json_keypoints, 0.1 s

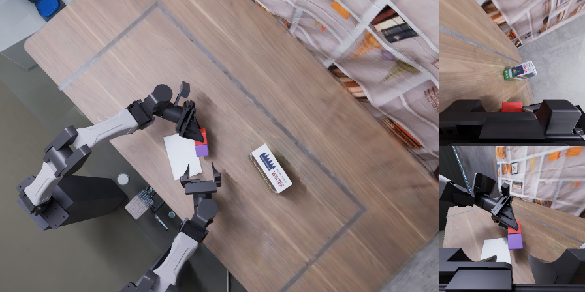R 471 -42 88, 61 75 -26, 77 -64 -1, 73. L 536 29 90, 43 -86 -26, -28 -40 87, 38. Camera 463 -128 1437, 7 7 -99, 72 -70 0
{"right": {"points": [397.1, -131.5, 118.8, 434.6, -12.1, 88.5, 506.6, -71.3, 87.6]}, "left": {"points": [485.0, 132.9, 121.2, 528.2, 17.4, 115.0, 544.5, 40.9, 64.2]}}

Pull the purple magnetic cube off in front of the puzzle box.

{"right": {"points": [398.3, -130.2, 109.4, 433.5, -10.2, 78.9, 506.6, -68.1, 77.9]}, "left": {"points": [481.2, 139.6, 119.8, 527.5, 30.5, 98.4, 532.8, 38.1, 80.7]}}
